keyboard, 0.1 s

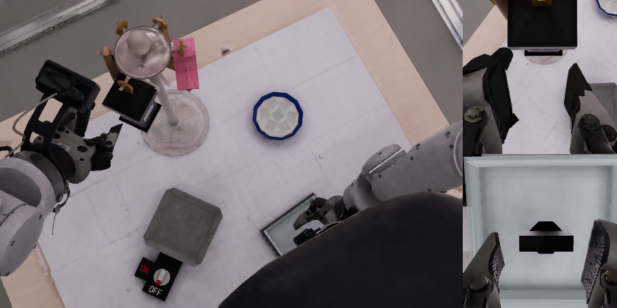R 154 1080 69, -46 82 -33, -58 0 81, 61. L -183 753 206, 31 71 64, 90 0 -44, 35. Camera 1134, 0 98 21, 100 0 0

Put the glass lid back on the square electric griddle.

R> w1 x1
